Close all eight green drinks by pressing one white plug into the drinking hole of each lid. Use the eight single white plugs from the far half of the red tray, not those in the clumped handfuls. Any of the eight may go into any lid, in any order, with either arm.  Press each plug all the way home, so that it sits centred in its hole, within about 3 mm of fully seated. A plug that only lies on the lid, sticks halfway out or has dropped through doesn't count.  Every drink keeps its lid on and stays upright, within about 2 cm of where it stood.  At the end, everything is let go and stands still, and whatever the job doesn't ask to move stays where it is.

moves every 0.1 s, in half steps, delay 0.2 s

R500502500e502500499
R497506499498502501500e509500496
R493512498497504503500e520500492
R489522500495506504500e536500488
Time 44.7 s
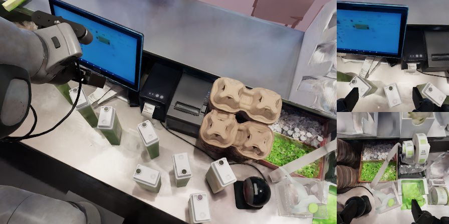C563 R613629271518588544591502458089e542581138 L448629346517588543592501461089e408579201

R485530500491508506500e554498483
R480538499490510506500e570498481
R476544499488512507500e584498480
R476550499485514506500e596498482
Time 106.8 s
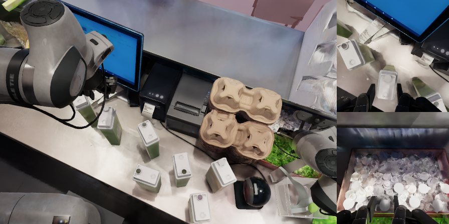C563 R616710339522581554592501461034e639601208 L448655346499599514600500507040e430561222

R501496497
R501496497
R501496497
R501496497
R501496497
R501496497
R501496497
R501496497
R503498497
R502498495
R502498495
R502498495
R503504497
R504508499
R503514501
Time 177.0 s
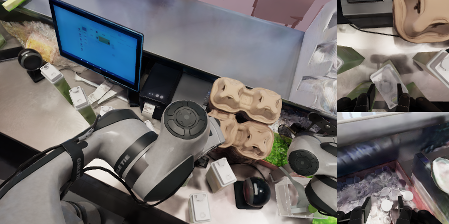C563 R635710338555567550567499426048e639603211 L511671301504599509591500459040e424562220

R504514509502498499484 L498518501
R504512509502498499484 L498524501
R504512509502498499487 L498526501
R504512511 L499526503
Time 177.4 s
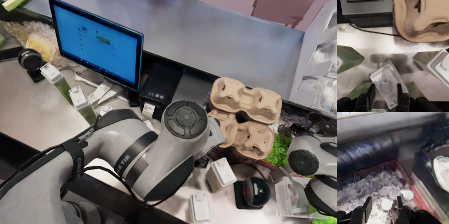C563 R635710338555568549567500426036e639604211 L510672301504600509591500459040e425561221

R504510509 L501520504
R503506507 L502514506
R500502504 L502510506
R499498503 L503508507
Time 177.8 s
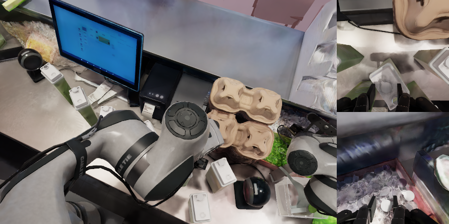C563 R636712339555567550568499427032e640605212 L510674300503600508591500459040e425561222

R496498501503500501469 L503508507504500499460
R496498501503500501469 L500508506504498499460
R496498501501500502471 L500506504502498499463
R497498499501502502481 L497502503502498499473
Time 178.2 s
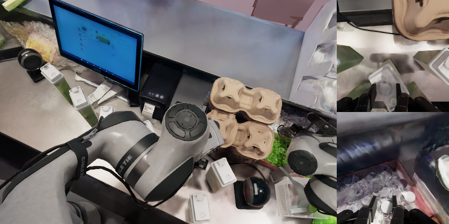C563 R636712339555567550568499427019e640605212 L511675301504600509591500459022e426561222

R497498499500502500483 L497500503500500500483
R499498498500502500483 L497500503500500500483
R499498498500500500483 L497500503500500500483
L497500503
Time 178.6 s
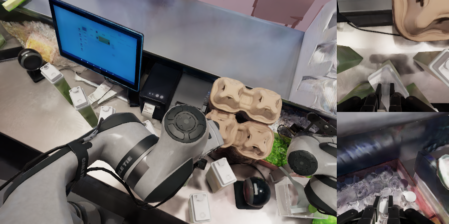C563 R636712340554567551568500427018e640605212 L511675301504599509591500459017e426561222

L497500503
L497500503
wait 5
R494494502 L497492499
R491488506 L497486499
R476484509500496500490 L497468499
R461480511500494500490 L497452499
R447478512499492498490 L489444504
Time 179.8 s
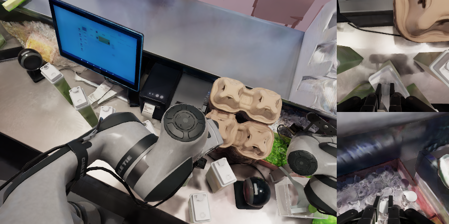C563 R634711340554567552569501428018e639605213 L510674301505599510591500459017e425561221

R437478510497490499490 L481440512
R435474504497488499490 L459448527497502503490
R438470496497486497490 L438458539495502504490
R443460480497482497490 L410466557493502505490
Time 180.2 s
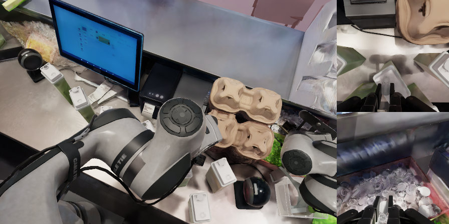C563 R625710343550567554572502431018e639604214 L508669303505599509591499460017e424562219

R447454465495480498490 L391474568491502506490
R452438439493476498490 L370478579491502506490
R461424417493472498490 L358480586490502506490
R466410391491476499490 L348482590490502506490
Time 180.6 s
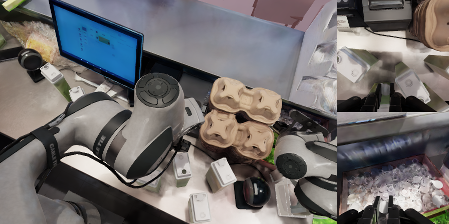C563 R614704340543568559580503439018e637599209 L493666315504600506591499459017e423563218

R467400371488480498490 L345484593490502506490
R463394358487496499490 L345486593488502507490
R459390351484510498490 L347488592488502507490
R449392348482528498490 L350490595486502508490
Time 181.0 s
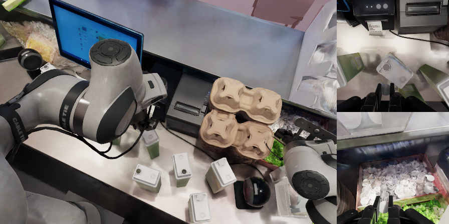C563 R608692327535571561584505446018e633590195 L472664328502600504591500460017e426561221

R446394347482540498490 L352490599483502507490
R440402354483542496490 L354490605481502507490
R433406363486542497490 L353492607481502505490
R424414384492534497490 L352494610481502505490
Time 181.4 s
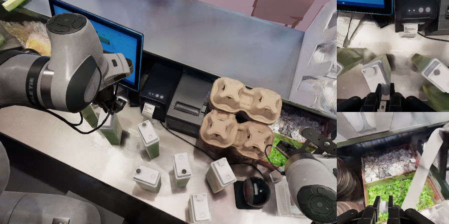C563 R597676307540578548574503433018e623579179 L449664342499600501591501460017e429558230

R416420402496528500490 L351498612481502505490
R397432424498520501490 L349498613479502506490
R379442442498514501490 L347500614479502506490
R356454462498508501490 L347502614479500506490
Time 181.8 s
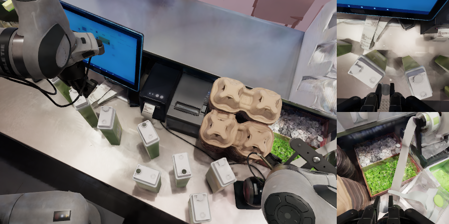C563 R578666291545581538563501423018e618575177 L425663359497600496591501459017e429553249

R345462477497504499490 L346504612481500505490
R343468495497502497490 L356506604481500505490
R342472508496502495490 L366506596481502507490
R344476518495500493490 L384508582483502507490
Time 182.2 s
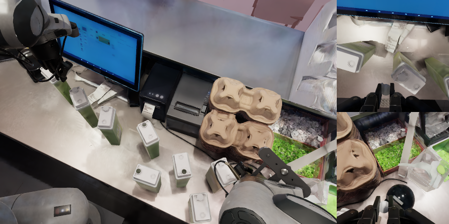C563 R555664286540584537564503423018e614570187 L406663372496600491592501460017e425552266

R340482526495500493490 L399508572483502507490
R348486529498498494490 L415508557485502506490
R360490531498498494490 L426506546487500505490
R381492530 L440510534489500504490
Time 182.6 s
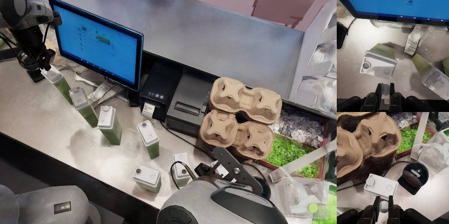C563 R531664286539585535565501424018e599560202 L393664382494599487591500459017e421555280

R397494528499500496490 L451512523490500506490
R417494524499500498490 L465516514490502506490
R433496522 L474516506491502506490
R453500518498500501490 L479516502491502506490
